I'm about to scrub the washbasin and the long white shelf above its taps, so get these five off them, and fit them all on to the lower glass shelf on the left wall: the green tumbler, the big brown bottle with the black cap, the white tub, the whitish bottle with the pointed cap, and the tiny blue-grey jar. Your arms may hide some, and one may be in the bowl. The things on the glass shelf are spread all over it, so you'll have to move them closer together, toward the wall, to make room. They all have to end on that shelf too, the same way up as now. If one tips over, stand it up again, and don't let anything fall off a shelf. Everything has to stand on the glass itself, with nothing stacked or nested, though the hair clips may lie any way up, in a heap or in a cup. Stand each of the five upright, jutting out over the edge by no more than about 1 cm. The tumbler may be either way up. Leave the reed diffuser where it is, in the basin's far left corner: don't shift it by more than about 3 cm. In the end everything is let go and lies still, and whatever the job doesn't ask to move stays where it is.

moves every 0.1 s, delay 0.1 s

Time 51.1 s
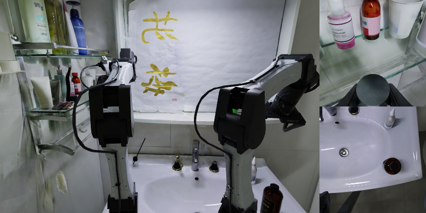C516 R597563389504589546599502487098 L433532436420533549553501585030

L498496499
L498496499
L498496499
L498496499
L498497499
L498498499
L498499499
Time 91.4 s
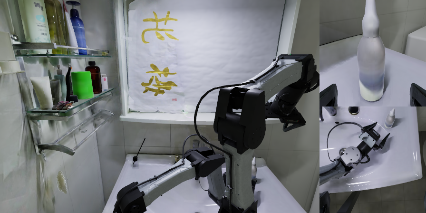C516 R597563389504589546599502487098 L613649435578505563563500422075

L521510518500502503500
L525510524500502503500
L526508527
L524509525
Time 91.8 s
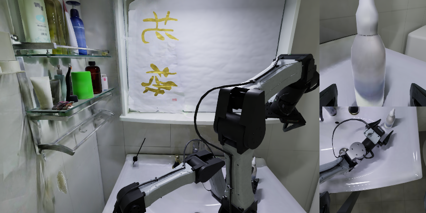C516 R597563389504589546599502487098 L621652441578505562562500422075

L520506520500501502500
L516503515500501501500
L511499510501501500500
L507495508501500500500
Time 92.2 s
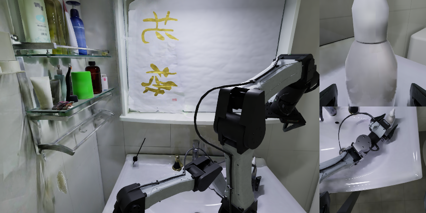C516 R597563389504589546599502487098 L626654445579504562562500421075

L505493506501500499460
L503492506501500499460
L502492505501500499460
L502492505501500499460
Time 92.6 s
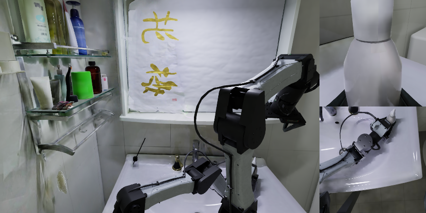C516 R597563389504589546599502487098 L626654445579504562562500421040

L502492505501500499460
L502492505501500499460
L501476505502499497490
L500461505504499495490
L491443509503493495490
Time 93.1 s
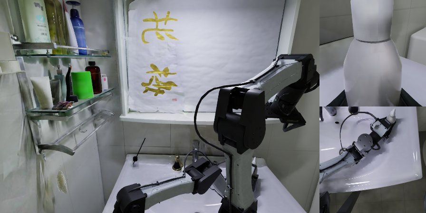C516 R597563389504589546599502487098 L626654445579504562562500421040

L485425515503488495490
L476404512502482493490
L471385508503479489490
L458379505503475489490
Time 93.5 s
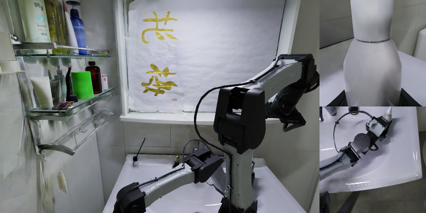C516 R597563389504589546599502487098 L616642447568512572573503431040

L449379505505473488490
L440395500504472491490
L434412498503472495490
L425423500502470496490
